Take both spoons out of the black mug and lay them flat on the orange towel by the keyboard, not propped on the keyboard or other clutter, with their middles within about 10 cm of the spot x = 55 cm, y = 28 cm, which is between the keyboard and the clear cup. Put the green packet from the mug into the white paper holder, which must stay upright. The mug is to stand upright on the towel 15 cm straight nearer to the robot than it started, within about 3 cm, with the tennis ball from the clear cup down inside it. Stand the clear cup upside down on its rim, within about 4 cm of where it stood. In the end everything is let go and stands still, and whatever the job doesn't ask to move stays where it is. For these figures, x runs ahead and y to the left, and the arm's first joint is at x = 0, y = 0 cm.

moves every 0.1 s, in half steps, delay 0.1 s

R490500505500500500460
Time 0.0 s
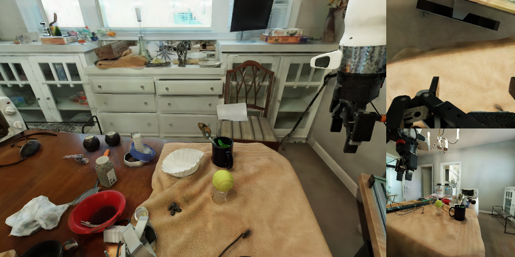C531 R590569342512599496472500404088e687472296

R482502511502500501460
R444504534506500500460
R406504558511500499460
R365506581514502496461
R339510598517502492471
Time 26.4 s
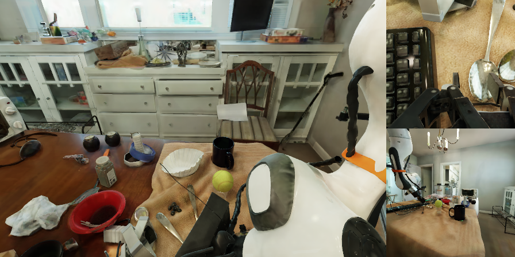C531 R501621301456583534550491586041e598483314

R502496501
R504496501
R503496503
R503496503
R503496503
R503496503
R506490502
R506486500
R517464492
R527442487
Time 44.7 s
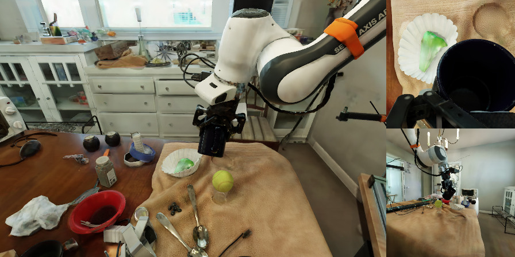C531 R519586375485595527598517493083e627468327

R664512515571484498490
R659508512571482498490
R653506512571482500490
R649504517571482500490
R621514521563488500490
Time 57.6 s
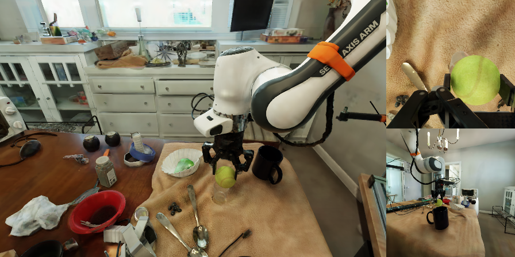C531 R525603353500600501594500466061e620471326

R638388562508498509490
R661408569510498509490
R669426569510496509490
R660452564510496509490
R645470560511496512490
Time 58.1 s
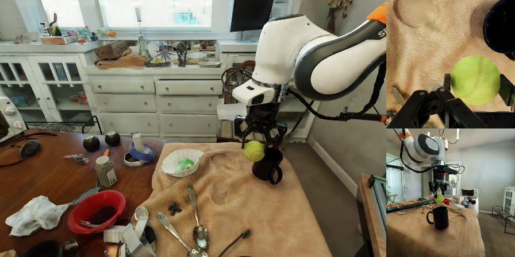C531 R550590366497600506594505465061e641464317

R602480543509496511490
R566484532510494509490
R530482519508494507490
R506480514507494506490
R495480515505494504490
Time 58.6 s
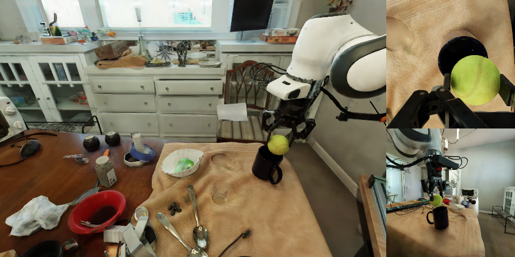C531 R568589372493599508593509465061e655463310

R491480516505494504490
R490480518505494504490
R490480518505496504490
R491482516
R495486511
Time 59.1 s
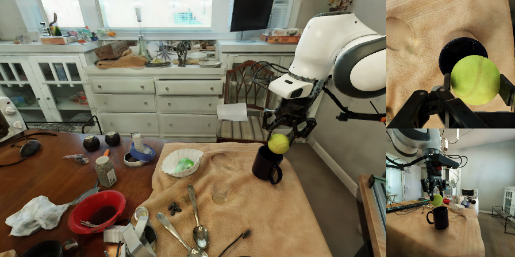C531 R567588373491599509594511467061e656463310

R494490507
R495496503
R496500501
hold
hold
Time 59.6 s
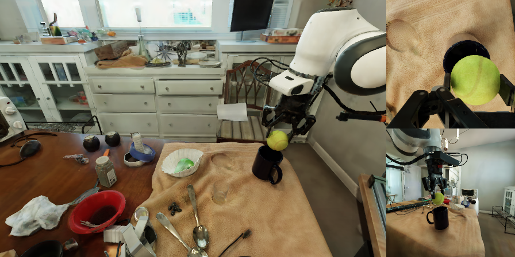C531 R567586374491599511594512468061e657463309

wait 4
R500508500
R498512501
R495530503
R492546506
R489558509
